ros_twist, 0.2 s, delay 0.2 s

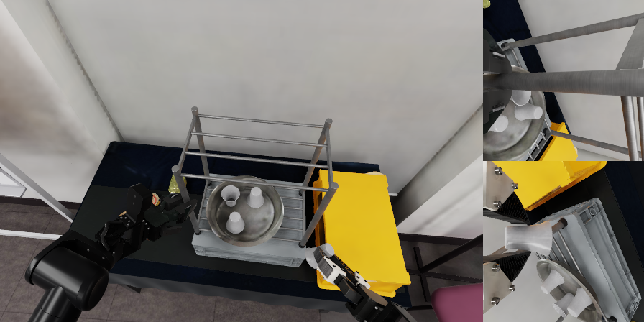R 412 -203 260, 74 31 -60, 10 83 54, 44. L 493 192 349, 74 -47 -47, -53 -85 0, 18. Camera 152 3 1051, 57 7 -82, 12 -99 0

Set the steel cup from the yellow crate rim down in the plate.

right_twist: {linear: {x: 0.016, y: 0.126, z: 0.085}, angular: {x: -0.26, y: -0.18, z: 0.33}}
right_gripper: {position: 0.000}
left_twist: {linear: {x: 0.000, y: 0.000, z: 0.000}, angular: {x: 0.00, y: 0.00, z: 0.00}}
left_gripper: {position: 0.000}
